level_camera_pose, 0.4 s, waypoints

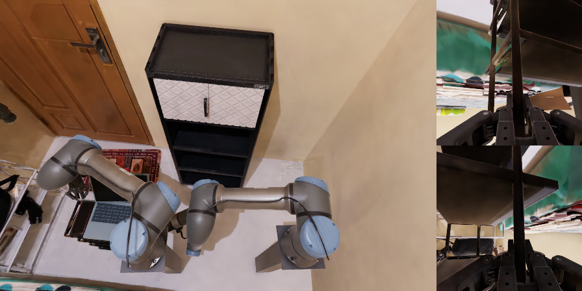R -362 1408 265, -87 42 -26, 29 0 -96, 15. L -761 1391 431, 27 57 -78, 95 0 32, 15. Camera 1870, 2 86 51, 100 -2 0
R410852316413542474529500404015 L310848358527557422595500532015

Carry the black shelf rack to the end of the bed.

R411852316413542474529500404051 L309847359526557422595500531051
